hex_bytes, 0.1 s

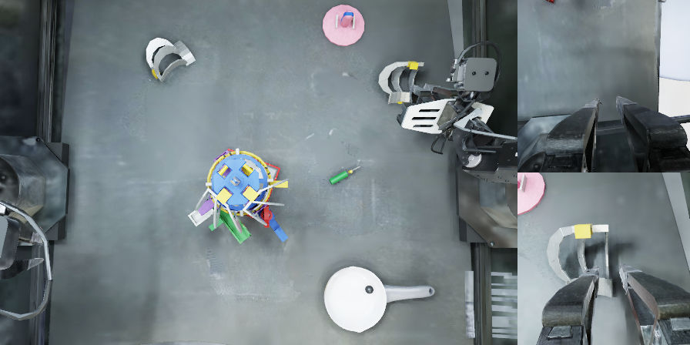R 309 680 199, -8 68 73, 100 9 2, 20. L -292 477 -76, 39 90 -20, 2 -23 -97, 14. Camera 721, 0 100 6, 100 0 0

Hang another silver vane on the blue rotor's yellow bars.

7FB8058397FA800807AA5800800800800800800C30
